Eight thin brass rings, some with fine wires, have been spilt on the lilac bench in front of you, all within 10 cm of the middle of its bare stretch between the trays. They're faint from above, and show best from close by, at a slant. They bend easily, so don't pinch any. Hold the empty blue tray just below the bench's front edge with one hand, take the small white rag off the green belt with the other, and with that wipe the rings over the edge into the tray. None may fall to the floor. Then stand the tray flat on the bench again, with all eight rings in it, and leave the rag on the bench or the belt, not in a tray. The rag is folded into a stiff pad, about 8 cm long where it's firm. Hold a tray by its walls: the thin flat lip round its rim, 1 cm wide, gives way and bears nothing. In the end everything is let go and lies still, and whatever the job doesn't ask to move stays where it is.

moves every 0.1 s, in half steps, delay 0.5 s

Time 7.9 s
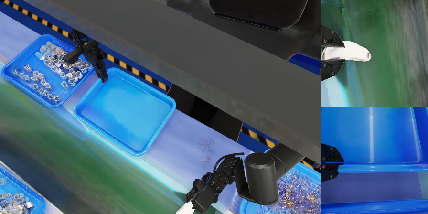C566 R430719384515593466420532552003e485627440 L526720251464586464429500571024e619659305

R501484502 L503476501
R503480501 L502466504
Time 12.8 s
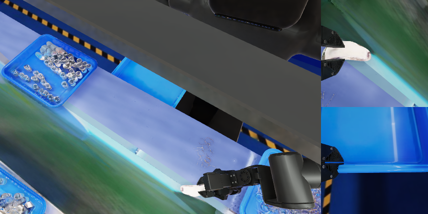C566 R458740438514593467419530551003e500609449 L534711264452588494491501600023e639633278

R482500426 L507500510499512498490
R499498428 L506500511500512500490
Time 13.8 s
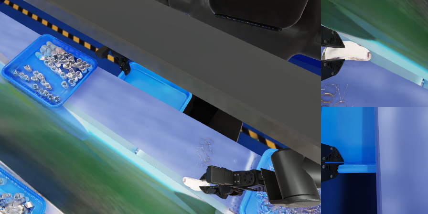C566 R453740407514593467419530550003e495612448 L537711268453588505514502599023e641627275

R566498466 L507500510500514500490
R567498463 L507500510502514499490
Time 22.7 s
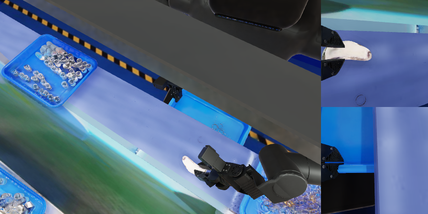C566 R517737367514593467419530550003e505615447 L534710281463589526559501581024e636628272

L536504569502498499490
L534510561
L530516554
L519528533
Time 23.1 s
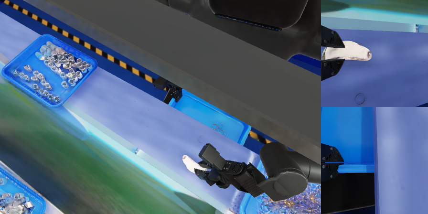C566 R517737367514593467419530550003e505615447 L535710283462589526559501581024e637628273

L512534519
L508526512
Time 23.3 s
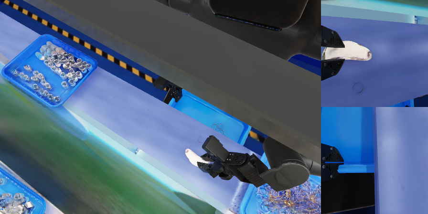C566 R517737367514593467419530550003e505615447 L538710291462589525558501581024e641628275

L507516514
L512508523
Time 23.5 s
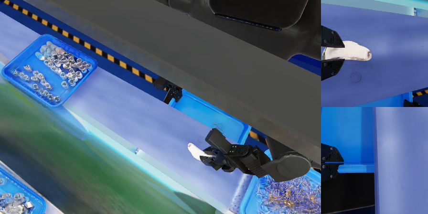C566 R517737367514593467419530550003e505615447 L540711295462589526558501582024e642628277

L520504535
L529502543
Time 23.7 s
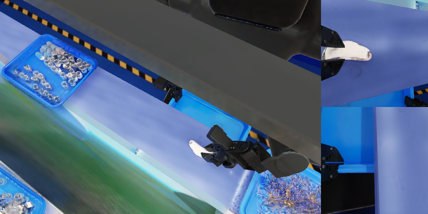C566 R517737367514593467419530550003e505615447 L542715298462589526558501582024e643629278

L531502547
L532502549e525498526
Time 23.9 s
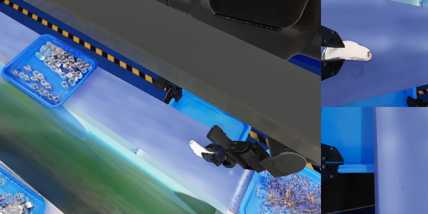C566 R517737367514593467419530550003e505615447 L543716299463589526558501582024e643629278

L532502549e525498527
L530502550
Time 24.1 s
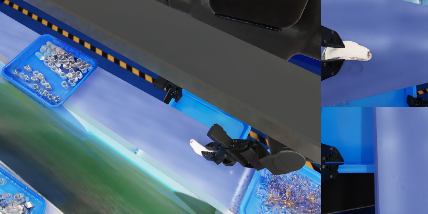C566 R517737367514593467419530550003e505615447 L544717301462589526558501582024e644629279

L529502548
L530502550
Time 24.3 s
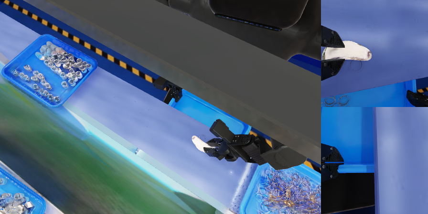C566 R517737367514593467419530550003e505615447 L547717306462589526558501582024e646629281

L532502549
L520482526
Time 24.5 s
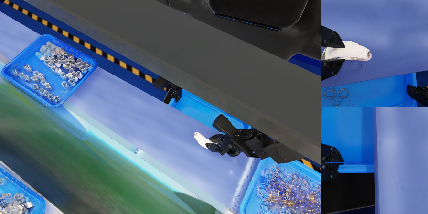C566 R517737367514593467419530550003e505615447 L550717311462589526558501581024e649629283

L507460505
L485460476
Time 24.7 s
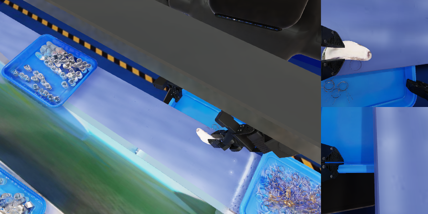C566 R517737367514593467419530550003e505615447 L552717315462589525558501582024e650628285

L473472457
L466488443
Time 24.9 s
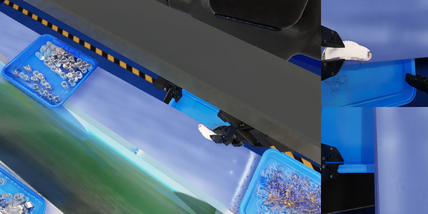C566 R517737367514593467419530550003e505615447 L554717318462589525558501582024e652628286

L465498441
L467502445
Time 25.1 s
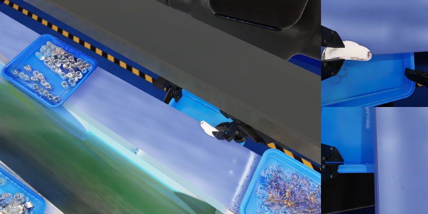C566 R517737367514593467419530550003e505615447 L556713320463589526558500582024e653626286

L472502454
L477502465
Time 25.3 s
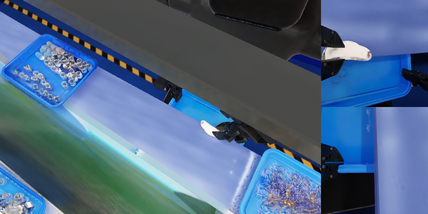C566 R517737367514593467419530550003e505615447 L554711318463589527558499581024e652626285

L487502480
L489500483
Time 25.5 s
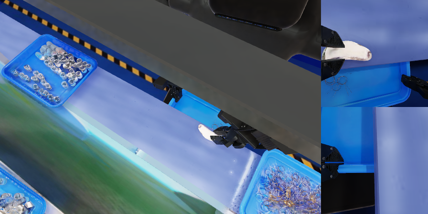C566 R517737367514593467419530550003e505615447 L551710313463589527558500581024e650627284

L489500483e497508504
L488500481e496508505
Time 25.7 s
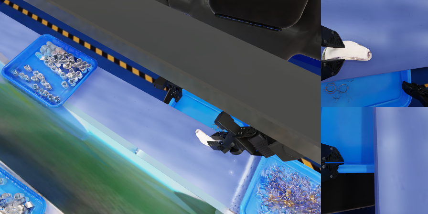C566 R517737367514593467419530550003e505615447 L548710308463589526558500581024e648627282

L492504488
L493504490
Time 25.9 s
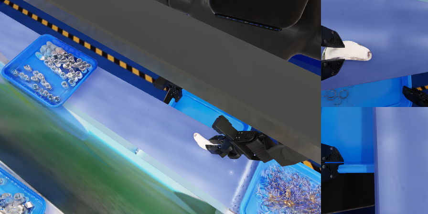C566 R517737367514593467419530550003e505615447 L546711305463589526558500582024e647628281

L492502488
L491500487
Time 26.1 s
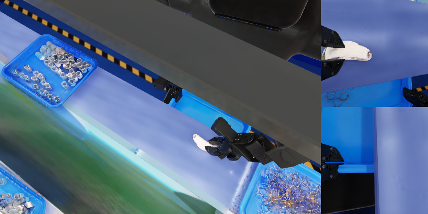C566 R517737367514593467419530550003e505615447 L545711303463589526558500581024e646628281

L493500490
L497500495
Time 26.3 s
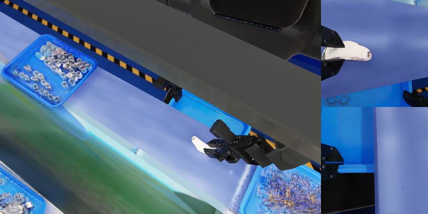C566 R517737367514593467419530550003e505615447 L544711301463589526558500582024e646629281

hold
hold
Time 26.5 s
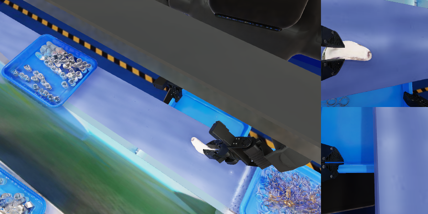C566 R517737367514593467419530550003e505615447 L543711300463589526558500582024e645630281

hold
R474502516 L500508500
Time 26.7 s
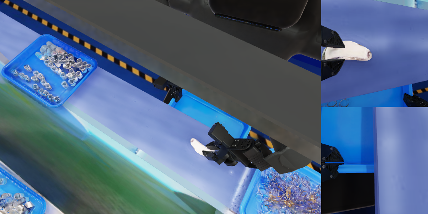C566 R517737367514593467419530550003e505615447 L543711299463589526558500582024e645630280

R449502531 L500516500
R435504540 L500520500
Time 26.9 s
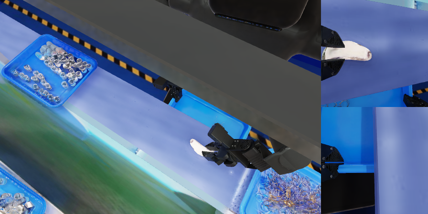C566 R517737367514593467419530550003e505615447 L542711299463589526558500582024e644630280

R438504541 L501520502
R436504542 L500518504
R435506545 L500516504
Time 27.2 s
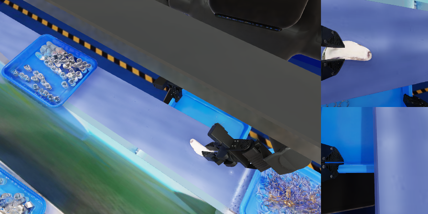C566 R517737368514593466419531550003e505615447 L542711299463589526558500582024e644630280

R435506545 L500512504
R434504546 L501510502
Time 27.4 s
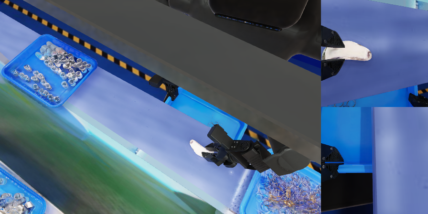C566 R511737370514593466419531550003e502613447 L542713298463589526558501582024e644630280

R433504544 L499508503
R434504543 L499504503500500500522
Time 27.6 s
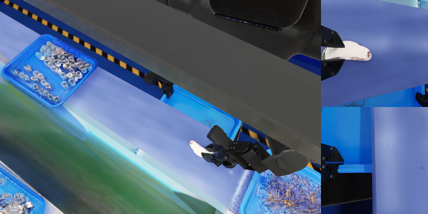C566 R504737375515593466419531550003e499610448 L542715298463589526558501582024e644631281

R434504543e489490501 L499504503500500500522
R434504543e491492500 L501502502500500500518
